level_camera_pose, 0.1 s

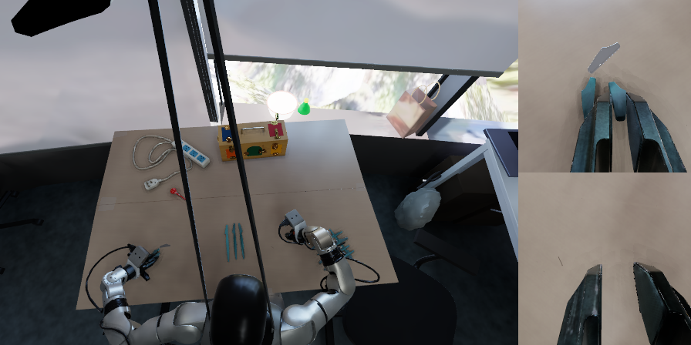R 128 959 248, -38 88 28, 83 19 53, 23. L -381 990 166, 44 70 56, 80 -1 -60, 10. Camera 1021, 1 88 47, 100 -1 0
R532740312462588528583519553023 L405748291544570556580499440010

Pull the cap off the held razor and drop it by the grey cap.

R550739306474595518578510562024 L405747292543570556580499440000
